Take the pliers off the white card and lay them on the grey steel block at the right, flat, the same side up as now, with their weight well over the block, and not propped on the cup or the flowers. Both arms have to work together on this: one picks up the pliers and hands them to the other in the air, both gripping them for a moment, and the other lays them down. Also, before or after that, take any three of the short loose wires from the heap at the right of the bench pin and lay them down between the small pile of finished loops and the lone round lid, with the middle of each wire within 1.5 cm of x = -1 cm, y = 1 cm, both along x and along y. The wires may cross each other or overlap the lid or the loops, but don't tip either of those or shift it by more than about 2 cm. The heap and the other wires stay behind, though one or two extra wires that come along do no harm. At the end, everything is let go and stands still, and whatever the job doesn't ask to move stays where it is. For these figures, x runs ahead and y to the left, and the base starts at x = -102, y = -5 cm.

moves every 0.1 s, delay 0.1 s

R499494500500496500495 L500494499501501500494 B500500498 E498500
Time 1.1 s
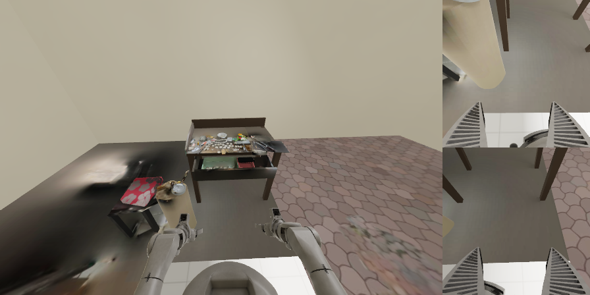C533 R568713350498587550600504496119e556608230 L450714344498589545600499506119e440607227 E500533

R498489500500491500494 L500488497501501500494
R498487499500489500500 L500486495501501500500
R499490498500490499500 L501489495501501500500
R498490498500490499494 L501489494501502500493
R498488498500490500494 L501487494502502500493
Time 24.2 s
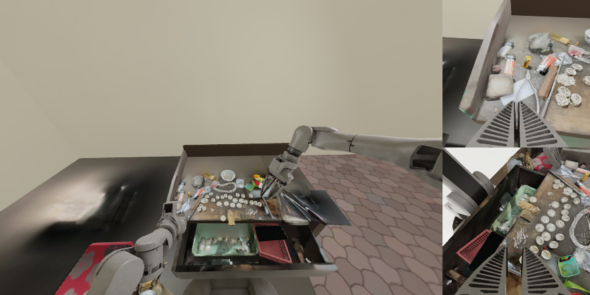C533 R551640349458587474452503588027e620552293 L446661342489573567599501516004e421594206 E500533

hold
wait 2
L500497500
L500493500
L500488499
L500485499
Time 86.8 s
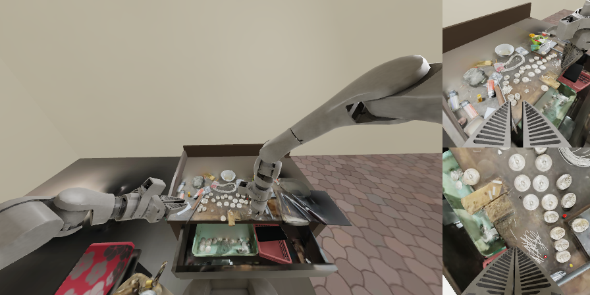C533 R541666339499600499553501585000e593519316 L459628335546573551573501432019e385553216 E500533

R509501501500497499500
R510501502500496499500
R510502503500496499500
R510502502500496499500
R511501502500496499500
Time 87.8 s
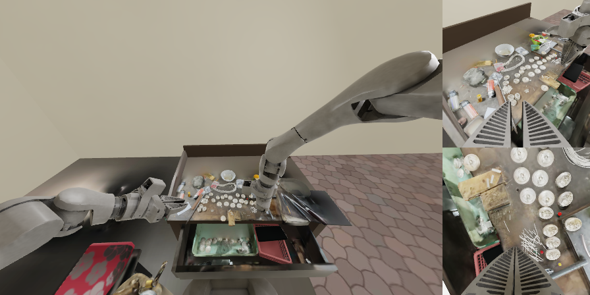C533 R546666341499600498541502591000e594518315 L459628335546573551573501432019e385553216 E500533

R505502501
R504499499
R503497499
R504492502500500500538
R505488505500500500538
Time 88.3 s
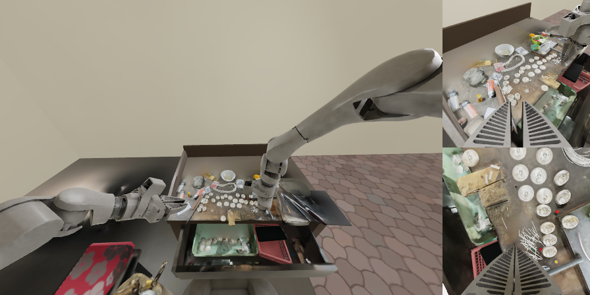C533 R547664342500600499540501592010e595516315 L459628335546573551573501432019e385553216 E500533

R505486506500500500527
R505488505500500499505
R504493502
R502498500
hold
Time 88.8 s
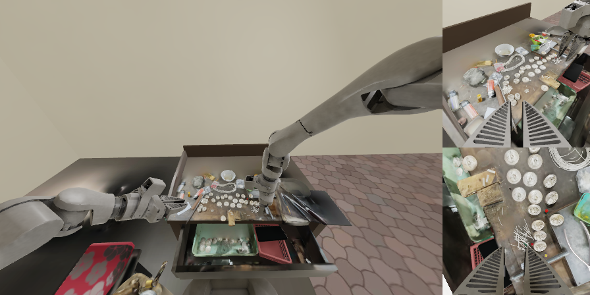C533 R549660345500600499540500592036e596513314 L459628335546573551573501432019e385553216 E500533

hold
hold
hold
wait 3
R499502499500494500464
R499504499500487500464
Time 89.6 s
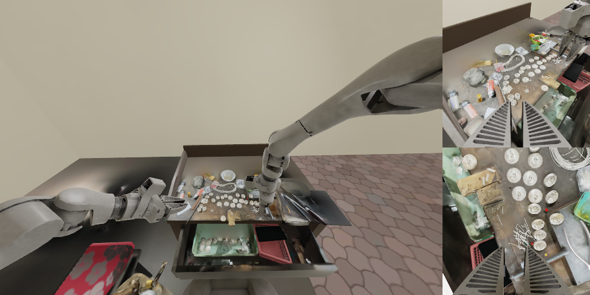C533 R549660344501600499538500592027e596513314 L459628335546573551573501432019e385553216 E500533

R499506499500485501482
R498505500500486501500
R498503501500491500500
R498503501500491500500
R499504501500489500500
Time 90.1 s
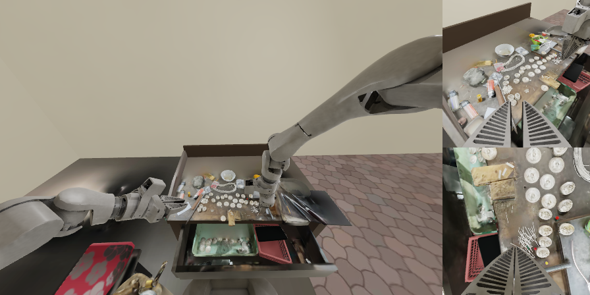C533 R549662344501600499517501599000e594513315 L459628335546573551573501432019e385553216 E500533

R499504500500490500500
R498503500500491500500
R498503500500491501500
R498503501500491501500
R499502501500493500500
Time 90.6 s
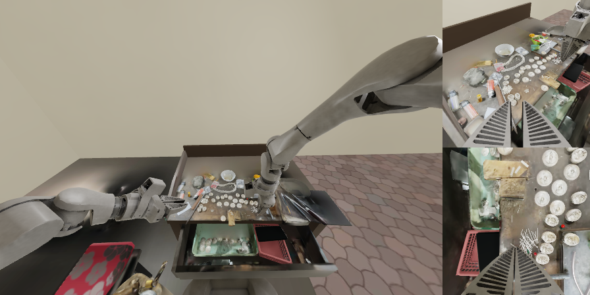C533 R548664344501600499501501600000e593512315 L459628335546573551573501432019e385553216 E500533

R499502501500496500500
R500503501
R500503501
R500504501
R500504501
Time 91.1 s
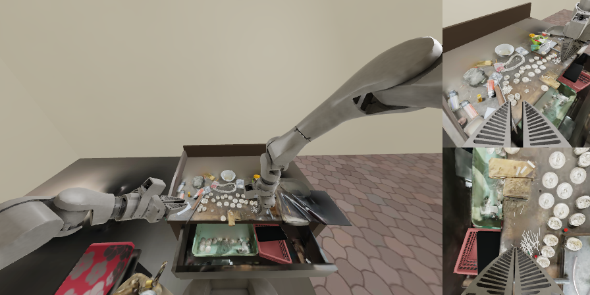C533 R548665344501600498497502600000e593512315 L459628335546573551573501432019e385553216 E500533

R500504501
R500504501
R500503502
R500502502
R500502502
